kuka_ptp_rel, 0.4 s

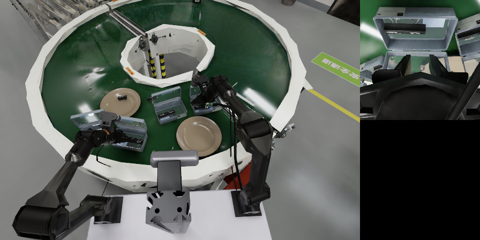R joints 17 116 -99 6 60 -9, 457 -153 100, 29 18 -94, -40 92 5, 29. L joints -9 67 -44 -6 39 10, 289 244 125, 52 -14 -84, 24 97 -1, 29. Camera -128 -18 877, 54 -2 -84, -6 -100 -2

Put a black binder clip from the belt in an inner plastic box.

R: PTP_REL {A1 5.53, A2 -2.75, A3 3.25, A4 -0.30, A5 0.15, A6 -0.39}
R: GRIP(32.3)
L: PTP_REL {A1 3.16, A2 2.65, A3 -10.83, A4 0.03, A5 9.01, A6 -0.03}
L: GRIP(33.0)
